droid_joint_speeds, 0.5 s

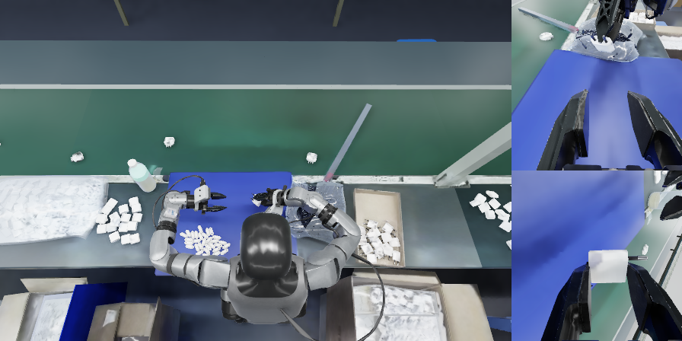R joints -53 -44 45 -6 -24 -22 45, 279 21 123, 20 73 -66, 23 61 75, 31. L joints -29 68 -27 18 -50 -11 -76, 267 145 134, 11 -94 -31, -99 -12 0, 35. Camera -125 38 1122, 47 -1 -88, 0 -100 1

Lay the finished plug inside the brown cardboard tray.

[0.23, -0.30, -0.20, -0.20, 0.15, 0.28, 0.05, 0.83, 0.05, 0.03, 0.02, -0.03, -0.02, -0.01, 0.04, 0.55]
